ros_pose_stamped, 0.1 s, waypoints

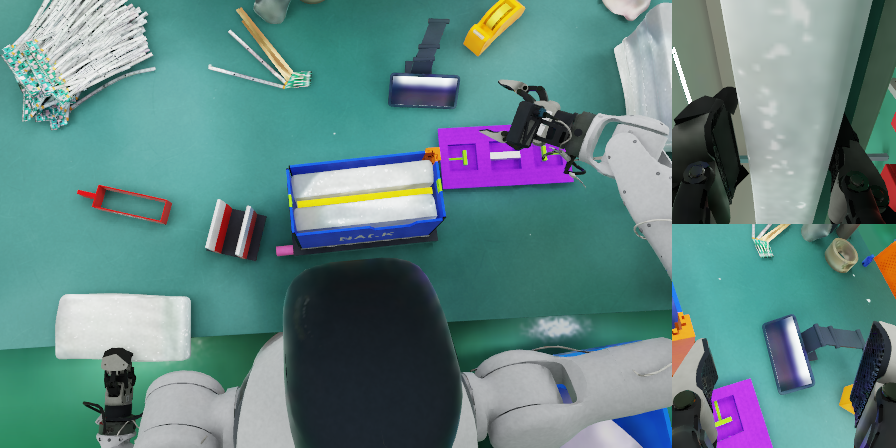R 494 -285 343, 49 78 -38, 85 -34 40, 85. L 85 503 23, 100 -7 -1, -1 0 -100, 47. Camera 147 17 1279, 16 -1 -99, -6 -100 0
right_pose: {position: {x: 0.4937, y: -0.2852, z: 0.3432}, orientation: {x: -0.620, y: -0.552, z: -0.535, w: 0.156}}
right_gripper: {position: 0.0845}
left_pose: {position: {x: 0.0850, y: 0.5026, z: 0.0227}, orientation: {x: -0.485, y: 0.521, z: -0.514, w: 0.479}}
left_gripper: {position: 0.0472}

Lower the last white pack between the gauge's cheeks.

right_pose: {position: {x: 0.4936, y: -0.2843, z: 0.3426}, orientation: {x: -0.620, y: -0.552, z: -0.535, w: 0.156}}
right_gripper: {position: 0.0838}
left_pose: {position: {x: 0.0869, y: 0.5015, z: 0.0235}, orientation: {x: -0.484, y: 0.521, z: -0.515, w: 0.479}}
left_gripper: {position: 0.0249}
